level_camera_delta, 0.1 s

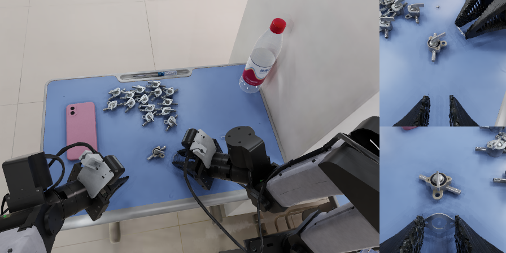R 30 613 219, -81 50 30, 38 5 92, 30. L -100 579 162, 63 56 53, 65 -1 -76, 20. Camera 634, 8 89 45, 100 -9 0

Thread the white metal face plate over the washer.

R482482507509496510497 L500500500500500500499
